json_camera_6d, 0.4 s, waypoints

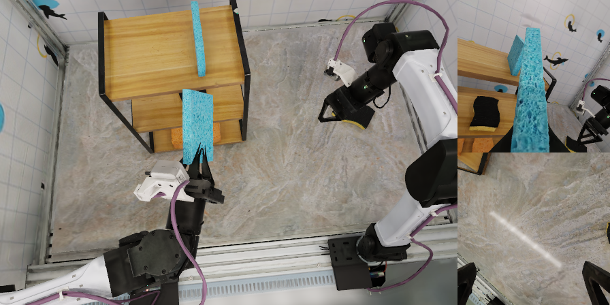R 271 -109 775, -38 37 85, 74 -44 52, 95. L -52 -9 515, 15 -95 26, 91 3 -42, 8. Camera 873, -1 -32 -95
{"right": {"position": [0.271, -0.109, 0.775], "rotation": [-0.561, -0.821, 0.105, 0.736, -0.437, 0.518], "gripper": 0.095}, "left": {"position": [-0.052, -0.009, 0.515], "rotation": [-0.395, -0.299, -0.869, 0.906, 0.032, -0.423], "gripper": 0.008}}

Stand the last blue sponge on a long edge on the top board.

{"right": {"position": [0.361, -0.142, 0.858], "rotation": [-0.836, -0.549, 0.007, 0.520, -0.788, 0.329], "gripper": 0.096}, "left": {"position": [-0.142, -0.144, 0.511], "rotation": [-0.109, -0.535, -0.838, 0.991, -0.127, -0.048], "gripper": 0.003}}
